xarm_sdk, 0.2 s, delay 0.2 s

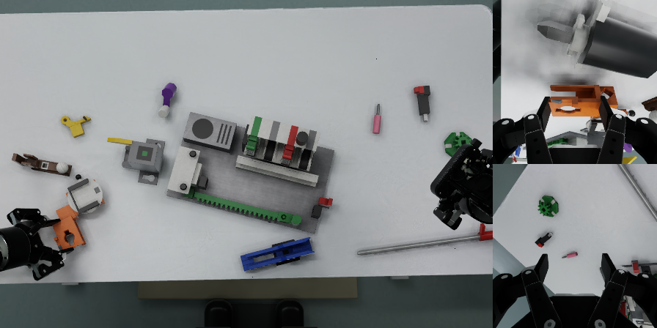R 371 -343 203, 36 -1 -93, -75 60 -29, 72. L 296 396 36, 23 -45 -86, 89 45 0, 62. Camera 186 27 1243, 21 0 -98, -1 -100 0
right.set_servo_cartesian([370.7, -342.7, 203.1, -162.8, 12.1, -124.9])
right.set_gripper_position(694)
left.set_servo_cartesian([295.6, 396.5, 35.7, 179.7, 30.1, 116.4])
left.set_gripper_position(595)

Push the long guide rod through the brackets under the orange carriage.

right.set_servo_cartesian([370.8, -342.4, 203.2, -162.8, 12.1, -124.9])
right.set_gripper_position(698)
left.set_servo_cartesian([293.1, 396.9, 83.1, 180.1, 29.9, 116.5])
left.set_gripper_position(206)
